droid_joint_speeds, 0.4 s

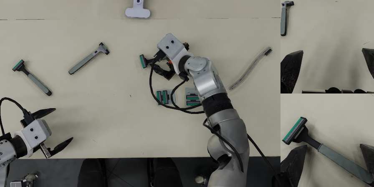R joints -68 -32 56 51 43 22 34, 428 -92 15, 46 53 -71, 75 -67 -1, 73. L joints 11 52 13 -24 -21 20 -56, 228 176 69, 45 -69 -57, -86 -50 -8, 82. Camera 159 -31 852, 19 0 -98, -2 -100 0

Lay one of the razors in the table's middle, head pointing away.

[0.00, 0.00, 0.00, -0.02, 0.00, 0.01, -0.01, 0.11, 0.00, 0.00, 0.00, 0.00, 0.00, 0.00, 0.00, 0.00]
